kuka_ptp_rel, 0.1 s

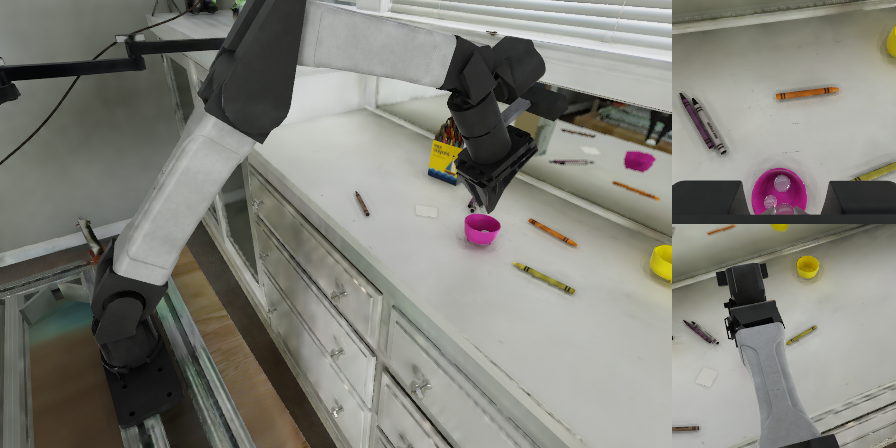R joints -12 130 117 -41 0 0, 535 -113 77, 57 -12 -81, -21 -98 0, 14. Camera 30 -409 400, 48 68 -56, 82 -58 0

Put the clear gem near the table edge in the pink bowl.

PTP_REL {A1 0.00, A2 -0.11, A3 -0.05, A4 -0.02, A5 0.00, A6 0.00}
GRIP(0.0)
